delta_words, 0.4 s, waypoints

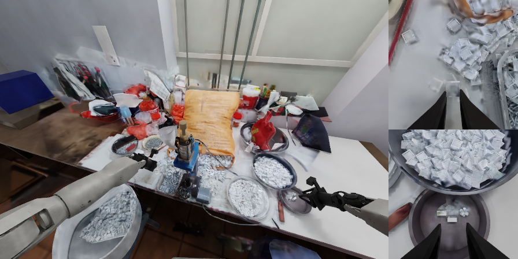R 607 742 261, -25 84 48, 88 -1 48, 36. L -287 777 467, 16 91 38, 92 0 -39, 19. Base. Camera 833, 0 67 74, 100 1 0

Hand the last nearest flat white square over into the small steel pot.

R left 129 up 29 near 55 tipaway 7 ccw 22 tipleft 9 close 1 L right 36 up 46 near 87 tipaway 7 cw 23 tipright 9 close 19 B500500500
